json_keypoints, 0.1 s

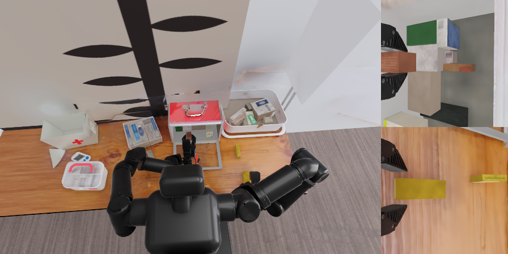R 187 -376 53, 49 -3 -87, -5 -100 0, 56. L 529 -40 81, 90 -2 -43, -2 -100 0, 34. Camera -146 -41 1357, 51 -1 -86, -6 -100 -2
{"right": {"points": [127.8, -372.7, 157.0, 189.0, -338.3, 52.6, 185.2, -413.7, 52.9]}, "left": {"points": [420.9, -37.8, 132.7, 528.5, -66.9, 80.7, 529.5, -13.4, 80.4]}}

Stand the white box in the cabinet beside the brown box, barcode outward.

{"right": {"points": [138.7, -373.8, 140.1, 200.5, -341.0, 36.1, 196.8, -413.1, 36.2]}, "left": {"points": [443.6, -38.4, 120.2, 551.2, -64.9, 68.2, 552.2, -16.4, 68.0]}}
